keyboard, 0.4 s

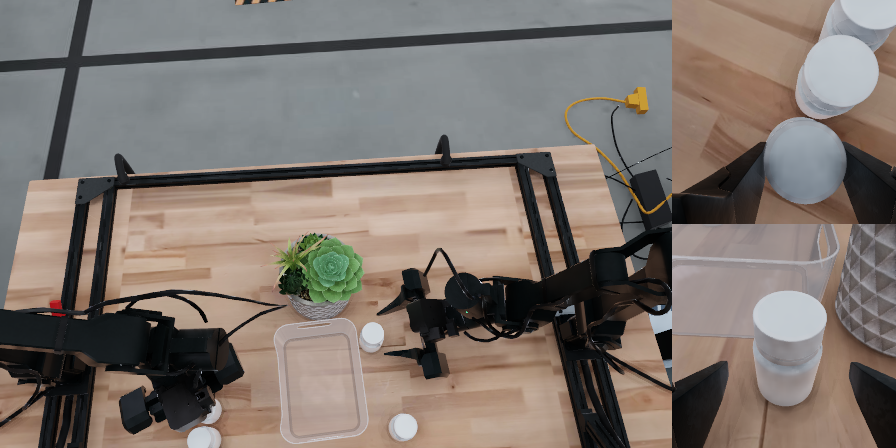R 91 913 193, -86 49 -13, -16 -1 99, 67. L -223 891 68, 20 91 -37, -88 0 -47, 37. Camera 962, 0 91 41, 100 0 0

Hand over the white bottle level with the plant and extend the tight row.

R> a18 f22 s3 x13 L> f6 s4 x7
